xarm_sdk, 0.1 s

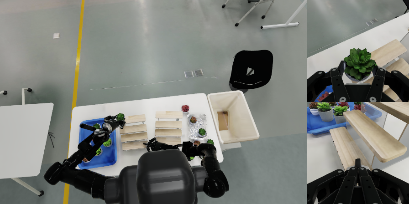R 265 75 68, 31 81 -49, 93 -35 0, 0. L 418 235 244, 63 -32 -71, -44 -90 2, 61. Camera 24 4 1356, 41 0 -91, -4 -100 -1
right.set_servo_cartesian([264.9, 75.5, 68.3, 179.7, -60.6, 69.5])
right.set_gripper_position(0)
left.set_servo_cartesian([418.3, 235.1, 243.7, 178.8, -44.5, -25.0])
left.set_gripper_position(584)

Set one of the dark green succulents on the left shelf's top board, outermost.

right.set_servo_cartesian([262.9, 74.6, 66.2, 180.1, -60.1, 69.2])
left.set_servo_cartesian([420.5, 236.8, 240.7, 179.2, -44.9, -25.0])
left.set_gripper_position(472)
